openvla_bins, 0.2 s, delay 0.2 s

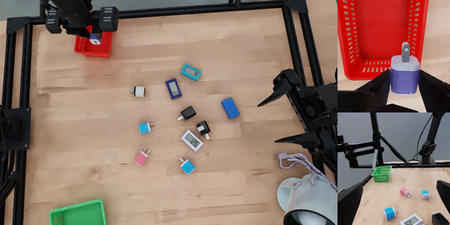R 221 20 510, -94 32 -9, -33 -90 28, 80. L -215 -221 681, 13 24 96, 99 2 -13, 28. Camera 722, 0 -21 -98

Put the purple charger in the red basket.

128 128 128 128 128 128 255 127 130 136 129 129 130 0
